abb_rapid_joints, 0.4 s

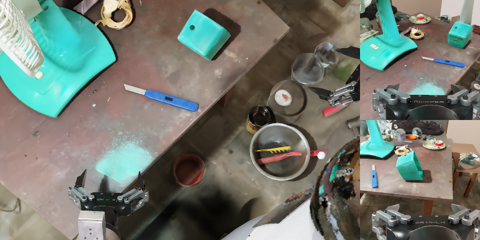R joints -113 76 73 136 18 -31 -39, 298 -336 133, 79 20 -58, 27 -96 3, 103. L joints 86 -49 -32 -133 -28 42 16, 384 134 122, 63 -51 -59, -63 -78 0, 103. Camera 76 201 1218, 27 -20 -94, -60 -80 0
T_ROB_R: MoveAbsJ [-112.8,76.4,72.6,135.6,18.0,-31.3,-38.7], vmax, fine, tool0;
T_ROB_R: g_MoveTo 103.4;
T_ROB_L: MoveAbsJ [85.7,-48.6,-31.6,-132.9,-28.0,42.2,16.3], vmax, fine, tool0;
T_ROB_L: g_MoveTo 103.4;

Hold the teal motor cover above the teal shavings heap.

T_ROB_L: MoveAbsJ [65.4,-41.4,-10.8,-127.4,-37.3,42.3,7.8], vmax, fine, tool0;
